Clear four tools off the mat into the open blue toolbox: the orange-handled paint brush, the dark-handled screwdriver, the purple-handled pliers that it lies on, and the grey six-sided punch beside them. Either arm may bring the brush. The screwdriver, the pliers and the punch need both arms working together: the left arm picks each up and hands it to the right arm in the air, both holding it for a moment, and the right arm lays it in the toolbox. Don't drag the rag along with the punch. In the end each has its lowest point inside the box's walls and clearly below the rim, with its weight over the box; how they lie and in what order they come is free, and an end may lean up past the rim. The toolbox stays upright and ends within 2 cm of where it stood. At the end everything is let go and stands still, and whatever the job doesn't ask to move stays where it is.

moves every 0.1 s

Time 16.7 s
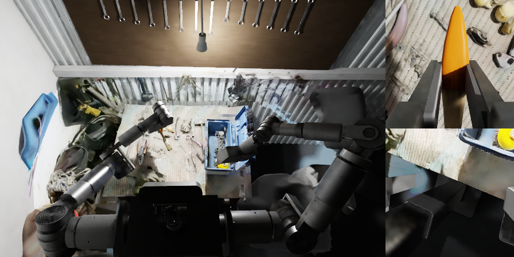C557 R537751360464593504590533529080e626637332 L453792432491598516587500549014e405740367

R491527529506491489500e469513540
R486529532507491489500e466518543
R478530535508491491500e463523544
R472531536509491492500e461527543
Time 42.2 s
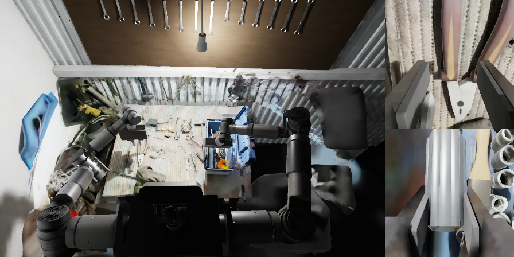C557 R533804413492593535600509501018e610698372 L418812420501600491600500506031e372749362

R500504500 L500508501500501501500
R499506499 L500510501
R500504500 L500506500
R500504500 L500506499
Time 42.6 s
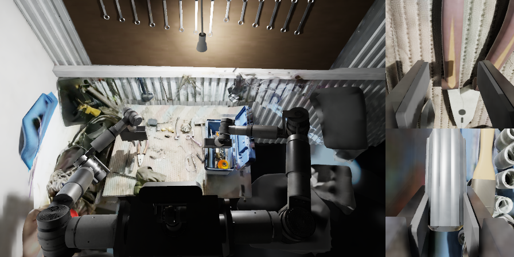C557 R532805413491593536600509501018e610699372 L417815420500600491600500505031e373749362

R500504500 L500508500
R500505499 L499508500
R500504499 L499507500
R500504499 L500507500
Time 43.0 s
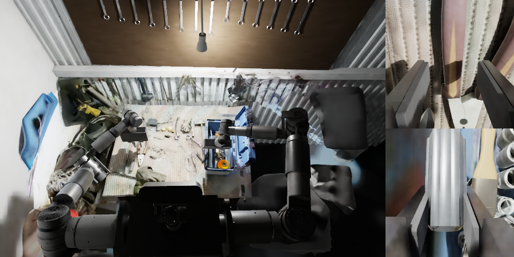C557 R532807413491593536600509501018e610700372 L417818421500600491600500505031e373750362

R500503500 L500506500
R500503500 L500505500500501500500
R500503500 L500505500
R500503500 L500504499
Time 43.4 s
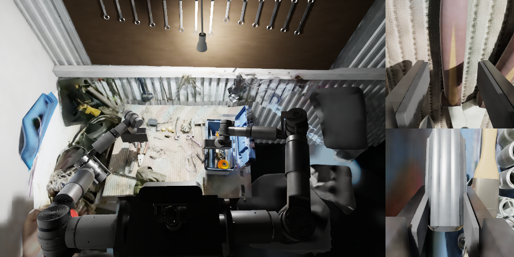C557 R532808413491593536600509501018e609701372 L417821421500600491600500504031e373751361

R500503500 L500504499
L500503500
R500501499 L500503500
R500502500 L500503500
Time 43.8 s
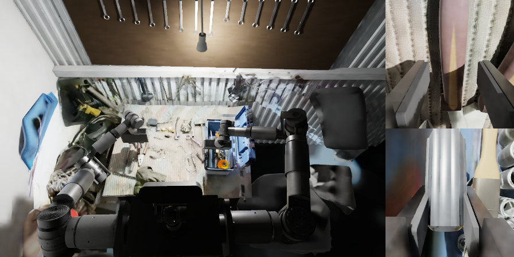C557 R532809413491593536600509501018e609701372 L417822421500600491600500504031e374751361

L500503500
R500502499 L500503500
L500503500
R500501500 L500502500
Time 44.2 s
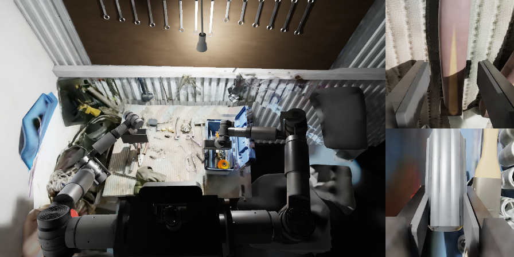C557 R532810413491593536600509501018e609702373 L417823421500600491600500504031e374752361

R500501500 L500502499
R500502500 L500503499
L500503500
R500501500 L500502500
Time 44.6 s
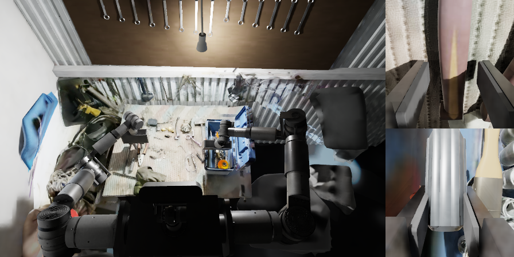C557 R532810413491593536600509501018e609702373 L417824421500600491600500504031e374752361

R500502500 L500502500
R500502500 L500503500
hold
hold
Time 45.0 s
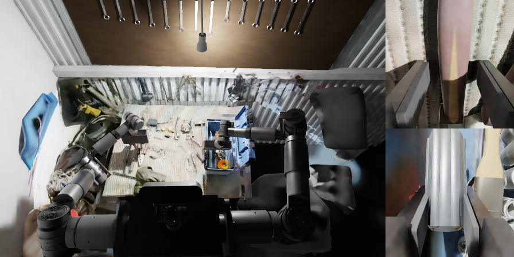C557 R532811413491593536600509501018e609703373 L417825421500600491600500504031e374752361

hold
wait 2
R500500500500500500514 L500500500500500500469
R500500500500500500513 L500500500500500500469
R500500500500500500505 L500500500500500500484
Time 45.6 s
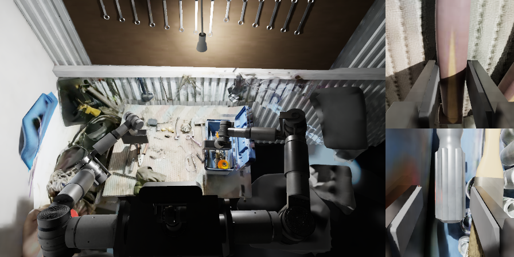C557 R532811413491593536600509501032e609703373 L417825421500600491600500504017e374752361

L500500500500500500484
L500500500500500500484
hold
R500496499 L500493500
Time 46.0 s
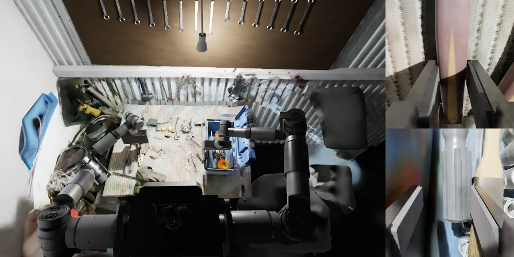C557 R532811413491593536600509501032e609702373 L417825420500600491600500504017e374752361

R500492500 L500486500
R500485501 L509479502502497500490
R500481501 L517475504503494501490
R499475501 L527471505505492501490
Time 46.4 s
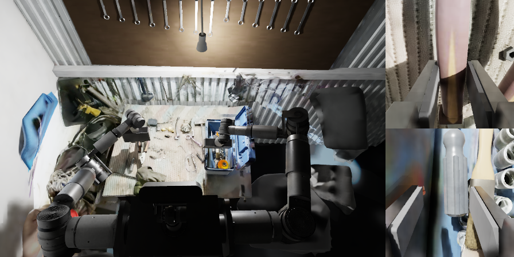C557 R533805413492593535600508501032e610698372 L422816421499600494599502511017e377750362

R500471501 L537466506507489501490
R500469502 L540465506506489501490
R500468502 L541465506506489501490
R488468501502497500500 L541465506507489501490
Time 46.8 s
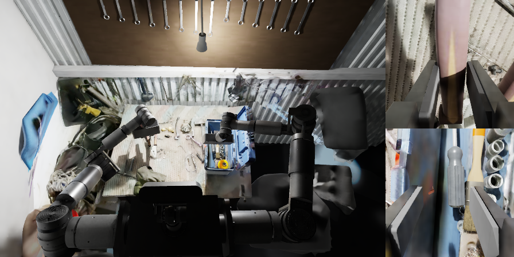C557 R532792413492593536600508502032e610691371 L437802424497600503595502530017e387746365

R476469500504494499500 L540465506507489501490
R469473499505493500500 L535469505506491501490
R466477498505492500500 L530473504505493501490
R473483498504494500500 L522481502504494500490
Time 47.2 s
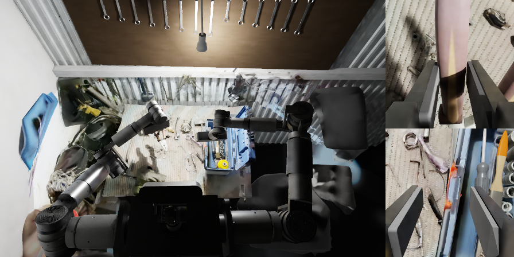C557 R522783412489591540599508510032e605686372 L449792426494599509591502542017e398740368

R479488499503495500500 L517486502503496500490
R489494499501497500500 L509493501
R497498500 L503497500
R500500500
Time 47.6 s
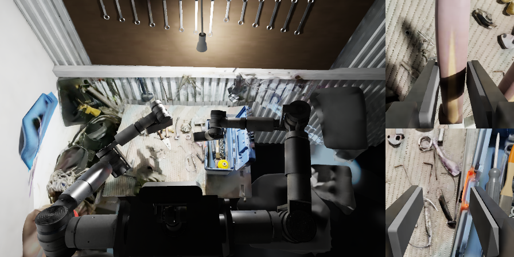C557 R516780412487590542598507516032e601684372 L453788426493599512589501545017e402738368

hold
R497497499500500500519
R493495499500500500519
R495497500500500500505
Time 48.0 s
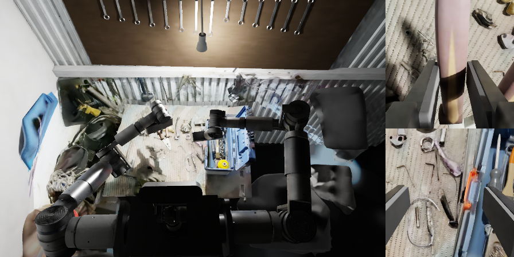C557 R515779411487590542598507516050e600684372 L453788426493599511589501545017e402738368

hold
hold
hold
R487502502502497499500e488502503
R453508505507490499500e461509507
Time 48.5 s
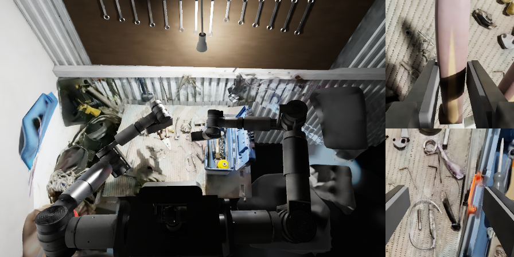C557 R510779413486589544598506519050e595685373 L453788426493599512589501545017e402738368

R415514503512482499500e434519509
R394516492513478499500e419525505
R397513481511479500500e424523498
R428508479507486500500e447516495
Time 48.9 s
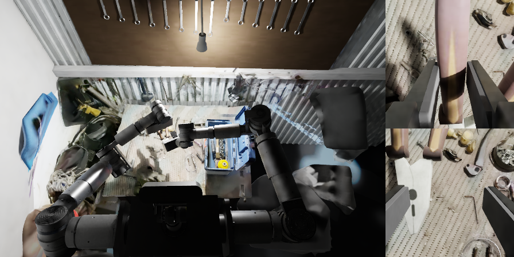C557 R471783410472580553589500546050e569692374 L453788426493599512589501545017e402738368

R469504487503494500500e477507497
R493502495
hold
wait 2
L501495498
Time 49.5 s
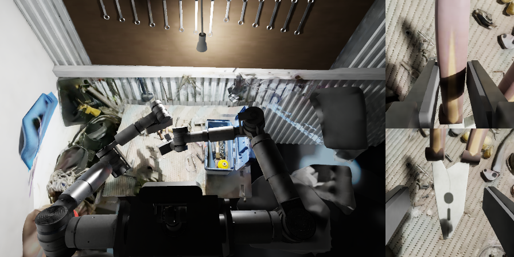C557 R466784408470579554587500549050e563694373 L453788426493599512589501545017e402738368

L501490496
L503483492
L503478489
L504482492
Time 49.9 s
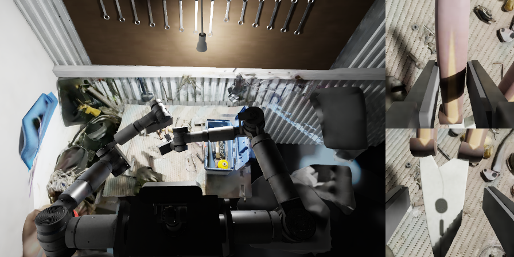C557 R466784408470579554587500549050e563694373 L454781423493599512589501545017e402737369

L503487495
L502493498
L501498500
hold
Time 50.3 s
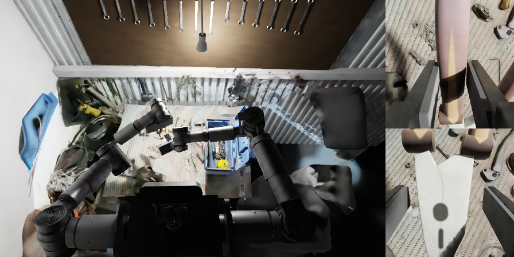C557 R466784408470579554587500549050e563694373 L454778422493599512589501545017e403736369

hold
R500500500500500500460
R500500500500500500460
R500500500500500500470
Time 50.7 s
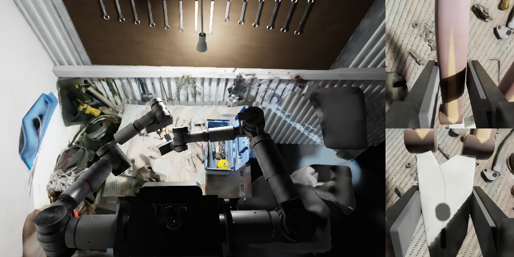C557 R466784408470579554587500549030e563694373 L454778422493599512589501545017e403736369

R499500500500500500471
R500500500500500500471
R500500500500500500471
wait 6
L500499500500499500515
L500500500500499500515
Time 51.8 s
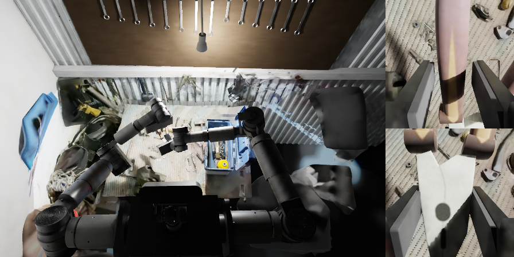C557 R466784408470579553587500549030e563694373 L454778422493599512589501546028e403736369

L500500500500500500507
hold
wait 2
L499495501
L497491501
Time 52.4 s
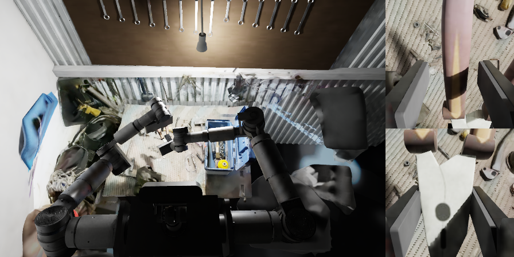C557 R467785408471579553587499549030e563694373 L454778422493599512589501546032e403735369

L495484503
L494479504
L495481504
L497486503
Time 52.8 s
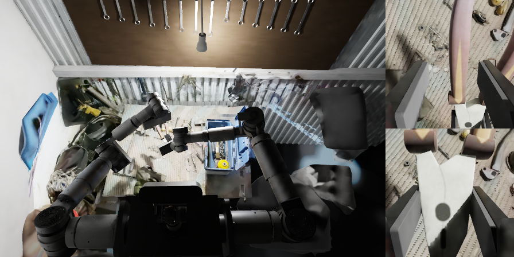C557 R467785408471579553587499549030e563694373 L452770423493599512589501546032e402731370

L498493501e497491503
L499498501e497494502
L498499501
hold
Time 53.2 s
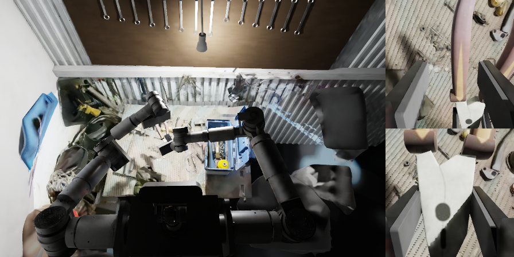C557 R467785408471579553587499549030e565694373 L452769423493599512589501546032e402729371

R511500504499502500490e508498501
R540502511497506498490e527494504
R576503518494512497490e551489505
R603503518492516496490e570485502
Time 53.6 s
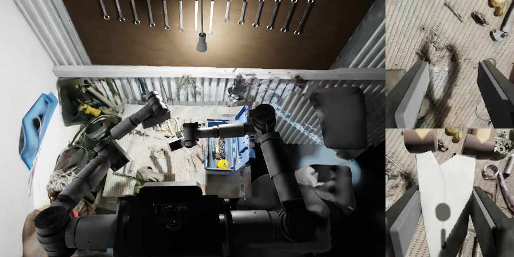C557 R488785412479584551592500538030e578691374 L452769423493599512589501546032e402729371

R619501511490519496490e582482496
R617500500490519498490e583483488
R606499491491518498490e577486482
R582498486492515499490e560490481
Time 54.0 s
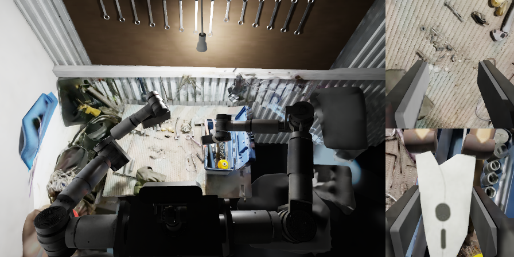C557 R533786411496591541599499513030e608685371 L452768423493599512589501546032e402729371

R550498489495509500490e539494486
R520498497498503500490e516497493
R504500500
hold
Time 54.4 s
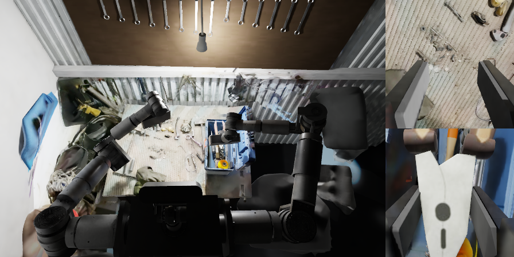C557 R542786409498592538600499508030e616684368 L452768423493599512589501546032e402729371

hold
hold
R500517500499500500490e497510503
R500549500496501500490e492530509
R501557497494500499490e491535509
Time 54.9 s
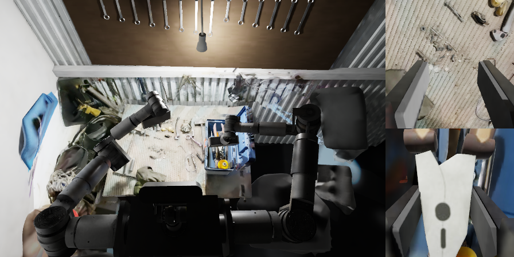C557 R541797409498593535600500508030e615689370 L452768423493599512589501546032e402729371

R501533495496500499490e495520505
R500508498
hold
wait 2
L496506499498502500500e497502500
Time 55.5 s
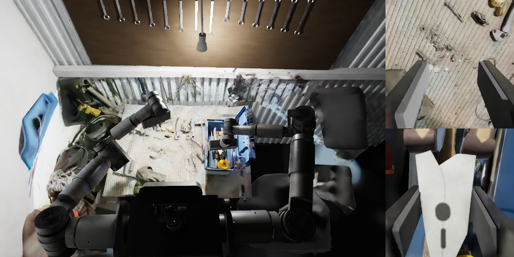C557 R542803409498594533600499508030e613694371 L452768423493599512589501546032e402729371

L484522495495507501500e485512499
L468540489491512501500e470523496
L454555481486516500500e458532492
L443563474484519499500e449536487
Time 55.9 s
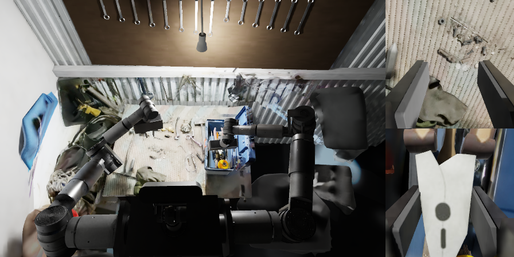C557 R542803409498594533600499508030e613694371 L441783418494600500596506528032e391737369

L441563467484520497500e446536482
L442559463485519497500e447533479
L447551463487516497500e453527478
L458539467489512497500e463520481
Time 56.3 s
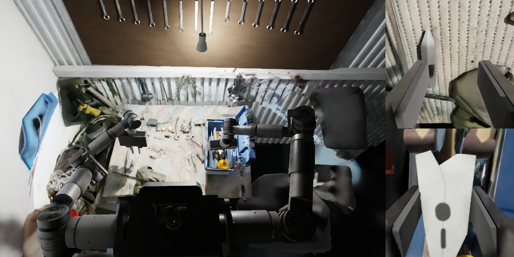C557 R542803409498594533600499508030e613694371 L417808401497598478600502494032e369750361

L474523479493507498500e478511488
L488509492498502500500e491504495
L497502498
hold
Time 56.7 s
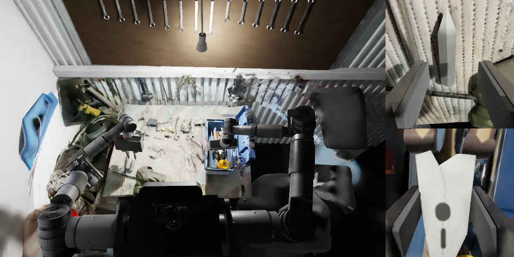C557 R542803409498594533600499508030e613694371 L412812398497597475599500490032e364753358

hold
hold
R500503500 L499504500
R500505500 L498508500499501500500
R500505499 L498509500
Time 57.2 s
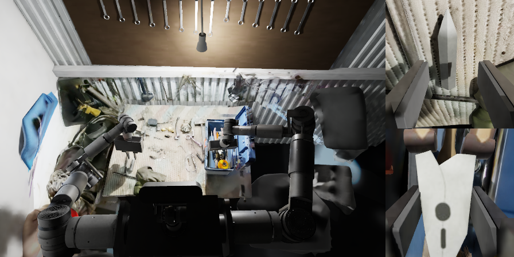C557 R542803409498594534600499508030e613694371 L412814398497597474599500489032e364753358

R500505499 L499509500
R500505500 L499509500
R500505500 L499508499
R500504500 L499508499
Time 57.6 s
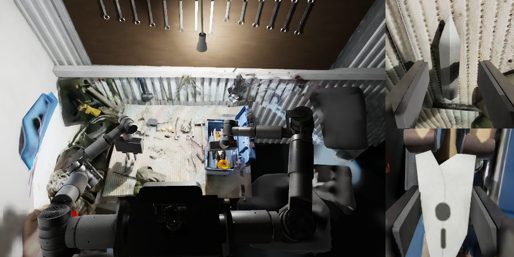C557 R542806408498594533600499508030e613696371 L412817398497597474599500489032e364755357

R500504499 L499508500
R500504499 L499508500e503507496
R500504500 L499506499e503508496
R500503500 L501506498
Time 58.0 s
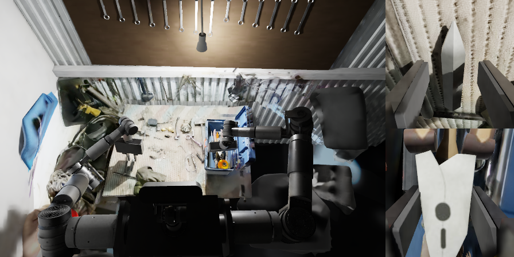C557 R542807408498594533600499508030e612697371 L411821398497597474599500489032e365756356

R500503500 L501506500
R500503500 L500505500
R500502499 L500504499
R500502499 L500504499
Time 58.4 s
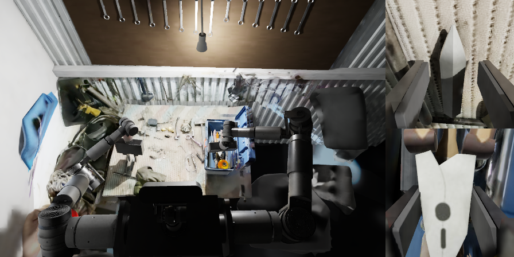C557 R542808408498594533600499508030e612697371 L411822398497597474599500490032e365757355

R500502500 L500503500
L500502500
R500502500 L500502500
L500503500
